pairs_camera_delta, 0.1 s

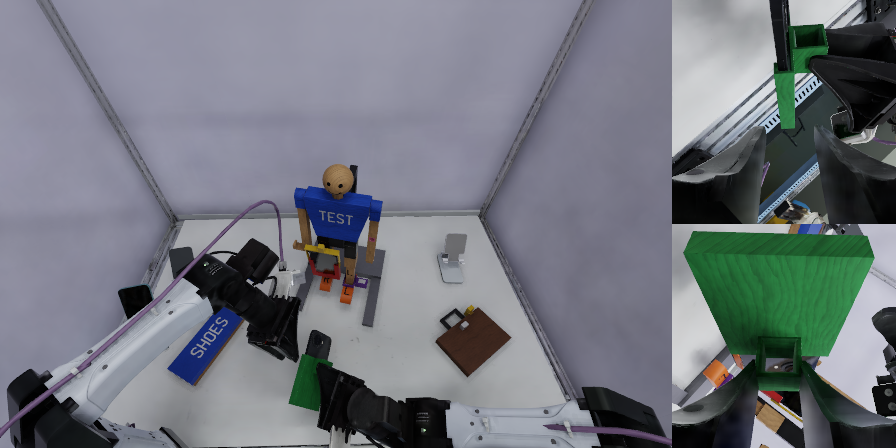R -23 315 654, -74 2 67, -58 -53 -62, 30. L -96 257 626, 55 63 54, 77 -14 -63, 35. Camera 836, 0 -69 -72

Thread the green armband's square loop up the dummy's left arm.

R: grip=-30 | L: position x=-2 y=+2 z=+4 rotation rx=-0.6 ry=-1.2 rz=-0.2 grip=-1
